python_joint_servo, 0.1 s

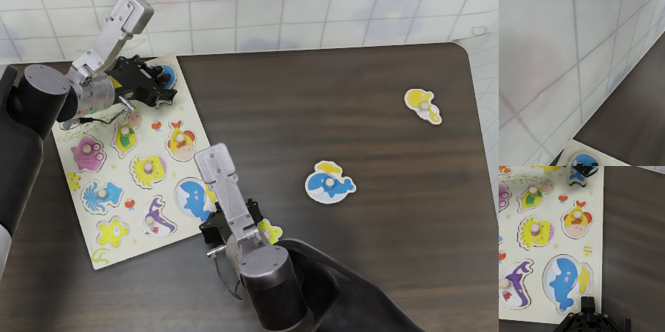R joints 19 11 -52 -97 59 46 -54, 428 41 17, 61 22 -76, 33 -94 0, 0. L joints -61 20 70 -34 -40 18 -37, 646 124 31, 47 -54 -70, -76 -66 0, 11. Camera 163 23 978, 32 -3 -95, -8 -100 0
right.servo_j([0.328, 0.186, -0.913, -1.685, 1.031, 0.798, -0.950])
right.gripper.move(0.000)
left.servo_j([-1.059, 0.356, 1.223, -0.595, -0.705, 0.319, -0.641])
left.gripper.move(0.011)

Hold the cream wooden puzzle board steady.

right.servo_j([0.324, 0.187, -0.915, -1.680, 1.034, 0.802, -0.951])
left.servo_j([-1.060, 0.342, 1.225, -0.566, -0.703, 0.304, -0.649])
left.gripper.move(0.000)
